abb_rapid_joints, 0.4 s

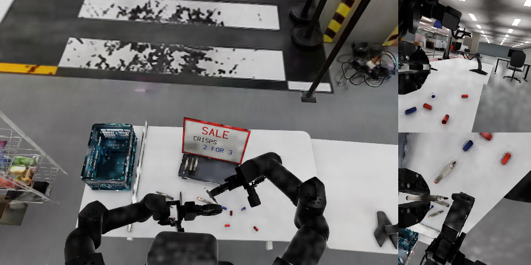R joints -72 -39 94 -69 87 -56 -31, 400 -103 126, -19 68 -71, -40 60 69, 10. L joints -46 29 -95 -73 -43 -24 25, 330 -131 123, 12 -98 -17, -23 14 -96, 10. Camera 35 -28 1380, 48 0 -88, 2 -100 2
T_ROB_R: MoveAbsJ [-71.9,-38.8,93.5,-69.1,87.0,-56.2,-31.0], vmax, fine, tool0;
T_ROB_R: g_MoveTo 9.6;
T_ROB_L: MoveAbsJ [-46.5,28.6,-94.8,-72.7,-42.6,-24.0,25.1], vmax, fine, tool0;
T_ROB_L: g_MoveTo 9.6;

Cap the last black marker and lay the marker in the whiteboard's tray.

T_ROB_R: g_MoveTo 0.0;
T_ROB_L: MoveAbsJ [-46.8,28.9,-94.7,-73.0,-42.5,-24.2,25.0], vmax, fine, tool0;
T_ROB_L: g_MoveTo 0.0;
